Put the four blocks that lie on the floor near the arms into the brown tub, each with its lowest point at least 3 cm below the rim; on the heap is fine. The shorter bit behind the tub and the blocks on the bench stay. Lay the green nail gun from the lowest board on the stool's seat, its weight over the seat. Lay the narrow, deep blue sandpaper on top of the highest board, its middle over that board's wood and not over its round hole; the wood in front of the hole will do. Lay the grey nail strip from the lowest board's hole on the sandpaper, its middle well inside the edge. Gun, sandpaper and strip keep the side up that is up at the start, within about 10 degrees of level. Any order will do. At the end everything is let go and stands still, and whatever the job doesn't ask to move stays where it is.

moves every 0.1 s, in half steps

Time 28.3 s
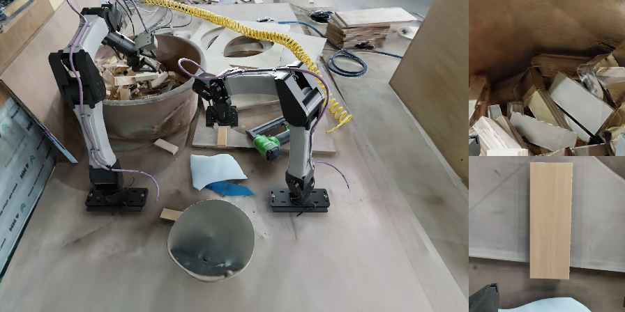C550 R484668424498595531600502503061 L419630471561574529518523404067

R535464438497482494500 L550454457505470510500
R537472433497476492500 L549460458503464511500
R537474433497474492500 L548468457502460510500
R537476433497470492500 L548470460502458510500
R538480432497468492500 L545472463502454510500
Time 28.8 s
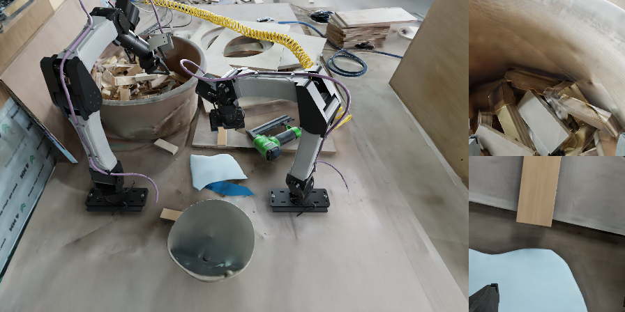C550 R488662414496595530599499517061 L434626459553578533530519407067

R538482432498466490500 L544474464502452510500
R538484432498464490500 L541478464500448508500
R537488433498464490500 L539482463502446507500
R538490435498464490500 L537482463502444507500
R539492433498462490500 L537484463502442504500
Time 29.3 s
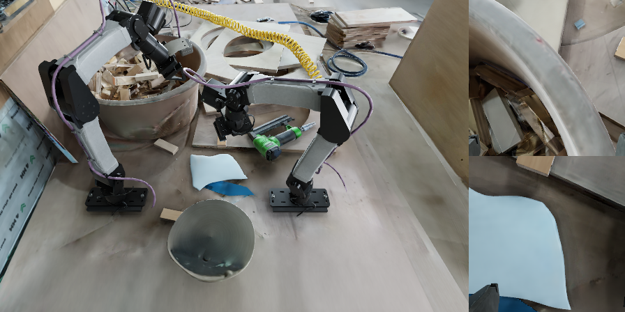C550 R493658402493595529593496537061 L448625448540583538548516414067

R538494432498460490500 L534484463502440504500
R538496435497460492500 L531494463500438503500
R537498436497460492500 L529500462500438503500
R537504439497458492500 L527510468500436500500
R534508439495458493500 L527522470499436501500
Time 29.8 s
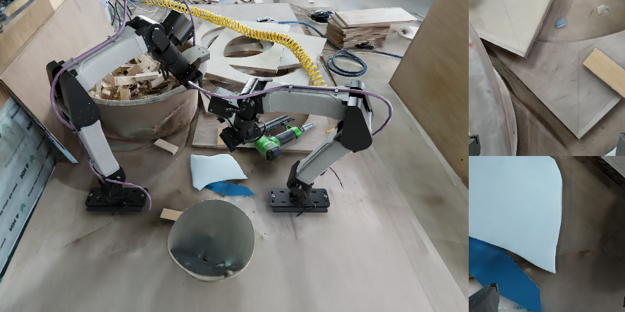C550 R498656391489595528581492558061 L460627437528587541569512428067

R533512443494456492500 L526536478497436500500
R529514445493456493500 L526548480497438500500
R526518448491456495500 L525550482499438499500
R525520449490456493500 L523554483499440499500
R523522451490456493500 L522562485499442499500
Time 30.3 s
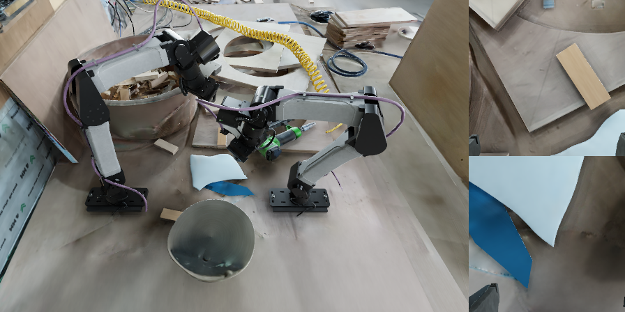C550 R502657383486596525564490576061 L469638429516590540587506451067

R519524452488456495500 L521566486499444499500
R519528452488454495500 L519568485501446499500
R516530455488454495500 L522566488504448496500
R515532457487454496500 L524566492505450494500
R511534458487454496500 L527568497507452493500
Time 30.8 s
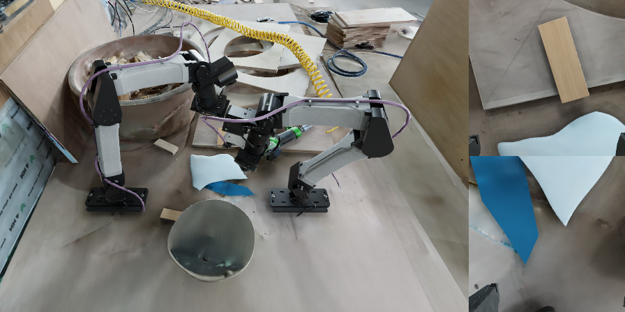C550 R505662377485597517543491590061 L475652423506593535597503475067

R507538460486454498500 L527566503507454493500
R503538462486458498500 L523562507510460492500
R500534467487464499500 L516548509511468494500
R497534473487470502500 L509538514513474495500
R496534475487474502500 L506530517513480498500
